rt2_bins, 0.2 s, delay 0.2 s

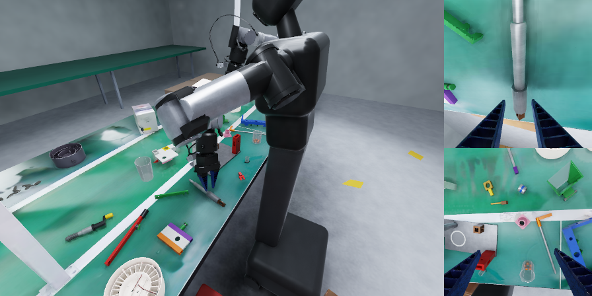R 351 -221 281, 24 14 -96, -3 -99 -15, 103. L 175 282 44, -19 31 -93, -22 -94 -27, 39. Camera -163 769 644, 41 -72 -56, -87 -50 0

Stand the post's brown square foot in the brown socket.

0 128 128 128 128 128 128 0 127 129 123 128 128 128 162
